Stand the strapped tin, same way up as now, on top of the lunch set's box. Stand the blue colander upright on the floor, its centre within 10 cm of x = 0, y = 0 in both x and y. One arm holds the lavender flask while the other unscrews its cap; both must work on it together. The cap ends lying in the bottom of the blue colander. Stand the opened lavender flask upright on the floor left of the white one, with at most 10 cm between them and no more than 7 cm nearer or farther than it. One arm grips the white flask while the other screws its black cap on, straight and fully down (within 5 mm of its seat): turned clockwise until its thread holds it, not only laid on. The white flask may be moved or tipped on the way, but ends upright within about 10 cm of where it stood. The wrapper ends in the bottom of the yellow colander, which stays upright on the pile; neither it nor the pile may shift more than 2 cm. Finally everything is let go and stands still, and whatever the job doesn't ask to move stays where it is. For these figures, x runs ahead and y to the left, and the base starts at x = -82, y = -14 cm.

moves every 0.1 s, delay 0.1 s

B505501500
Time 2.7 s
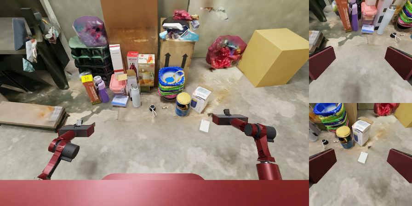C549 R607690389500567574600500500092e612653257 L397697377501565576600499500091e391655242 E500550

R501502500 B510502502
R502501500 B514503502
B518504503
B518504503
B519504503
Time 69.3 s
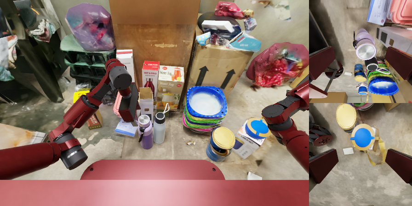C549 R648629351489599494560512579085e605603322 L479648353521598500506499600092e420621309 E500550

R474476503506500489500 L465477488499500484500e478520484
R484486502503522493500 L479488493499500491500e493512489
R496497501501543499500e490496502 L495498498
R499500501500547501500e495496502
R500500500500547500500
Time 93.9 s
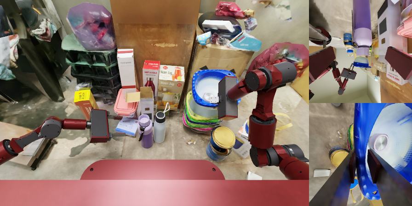C550 R573634355505590543511456589019e601633295 L460662344585547525472499596092e343629268 E500550

B482494508
B482494507
B482494508
B482494508
B482493508
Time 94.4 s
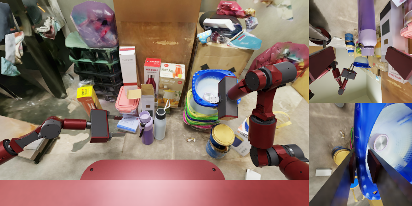C550 R573636360505590543511456589019e601635300 L460664349585547525472499596092e343631273 E500550

B482493508
B482493507
B482494507
B482494507
B482494508
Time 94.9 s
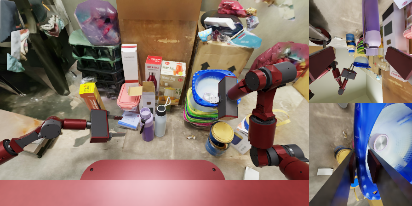C549 R569633363505590543511456589019e597632303 L456662353585547525473499596092e339628278 E500550

B482494508
B482494508
B482494508
B482494508
B482494507
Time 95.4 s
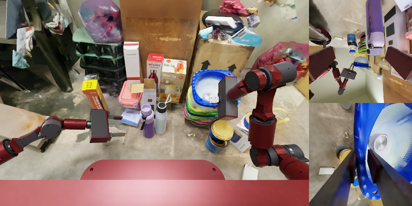C549 R574629358505590543510456589018e602628298 L461658346585547525472499596092e345624270 E500550

B482494507
B482494508
B482494508
B482494508
B485492511
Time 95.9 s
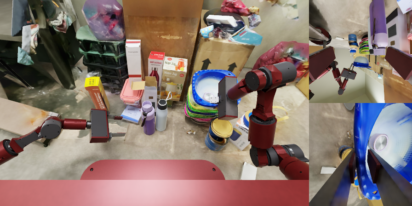C550 R572639361505590543511456589018e600638301 L459668350585547525472499596092e342634274 E500550

B488490515
B490489518
B492489520
B492489521
B492489521
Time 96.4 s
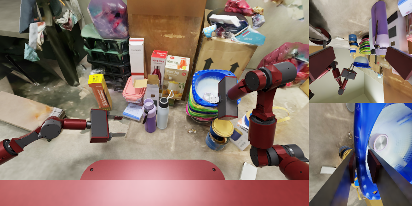C550 R572635361505590543511456589018e600634301 L460664350585547525472499596092e343630274 E500550

B492489521
B492488521
B492488521
B492488521
B492489521
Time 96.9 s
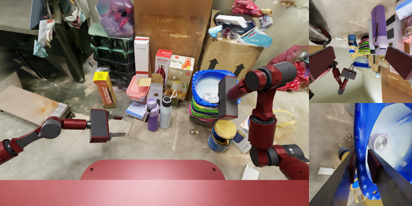C550 R573634361505590543510456589018e602633301 L461663349585547525472499596092e344629273 E500550

B493489521
B493489521
B493489522
B492489522
B492489522
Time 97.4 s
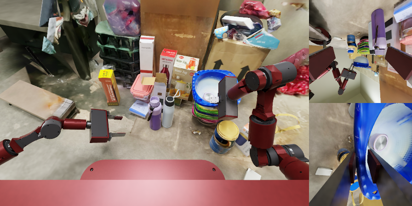C550 R576635358505590543512456589018e604633298 L463663348585547524473499596092e346630274 E500550

B492489521
B492489521
B492489521
B492488521
B492488521
